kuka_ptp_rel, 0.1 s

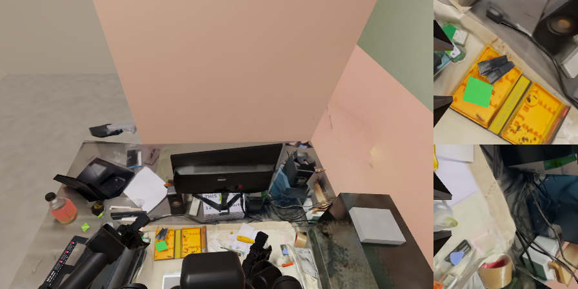R joints 26 -19 15 -132 -45 30 -76, 307 -277 98, 56 -54 -64, -59 -79 15, 36. L joints 13 66 2 -131 22 65 -42, 344 322 137, 23 -30 -92, -79 -61 0, 54. Camera -58 -2 1253, 68 -4 -73, -4 -100 2

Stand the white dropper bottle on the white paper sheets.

R: PTP_REL {A1 -1.62, A2 -2.08, A3 -0.81, A4 0.47, A5 -0.98, A6 2.74, A7 4.69}
R: GRIP(0.0)
L: GRIP(54.2)
